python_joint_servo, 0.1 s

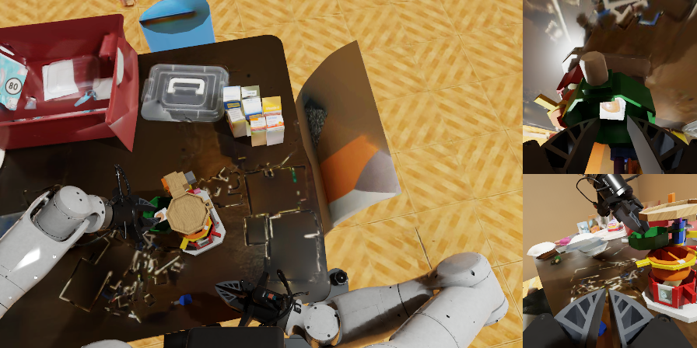R joints -25 -39 -46 -130 46 -27 -30, 193 70 159, 36 91 -20, 89 -40 -22, 4. L joints 39 -4 -23 -111 131 -35 41, 379 252 167, 25 -47 -84, 85 52 -3, 38. Camera 69 -40 1194, 38 2 -92, 1 -100 -1
right.servo_j([-0.438, -0.688, -0.807, -2.275, 0.799, -0.468, -0.529])
right.gripper.move(0.004)
left.servo_j([0.684, -0.075, -0.409, -1.944, 2.291, -0.602, 0.709])
left.gripper.move(0.038)

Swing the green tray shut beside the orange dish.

right.gripper.move(0.003)
left.servo_j([0.763, -0.041, -0.517, -1.965, 2.300, -0.624, 0.742])
